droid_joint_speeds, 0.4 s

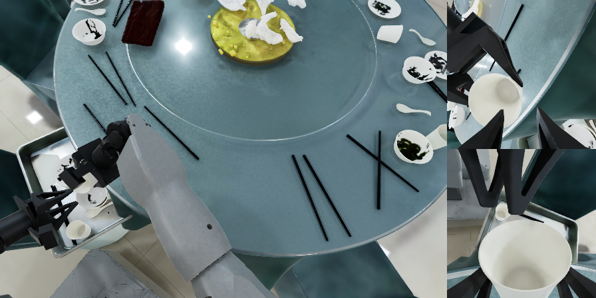R joints -66 -22 83 92 -16 22 78, 409 162 93, -57 40 -72, 16 91 38, 60. L joints -36 23 -16 -150 -64 39 36, 341 147 106, 87 -12 -48, -49 -42 -77, 34. Camera 421 -213 737, 36 19 -91, 57 -82 5

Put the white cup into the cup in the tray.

[0.00, 0.00, 0.00, 0.00, 0.00, 0.00, 0.00, 0.79, 0.00, 0.01, 0.00, 0.00, 0.01, 0.00, 0.00, 0.63]
